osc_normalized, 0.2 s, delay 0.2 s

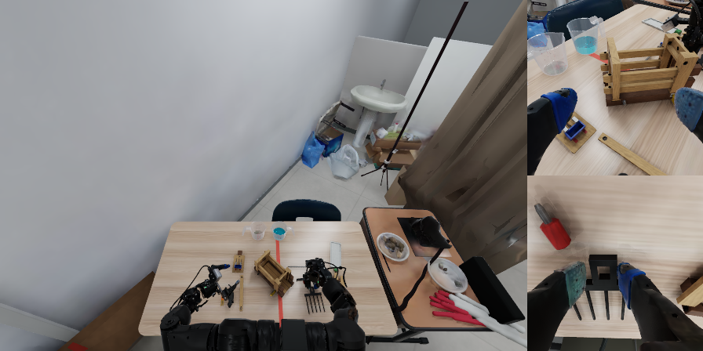R 291 -166 13, -17 -1 -99, 10 -99 0, 25. L 283 218 187, 60 -78 -20, -79 -61 -1, 79. Camera -109 75 1221, 70 2 -71, 3 -100 1

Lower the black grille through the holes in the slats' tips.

[0.001, 0.000, 0.001, 0.002, -0.003, 0.001, 1.00, 0.000, 0.000, 0.000, 0.000, 0.000, 0.000, -0.71]
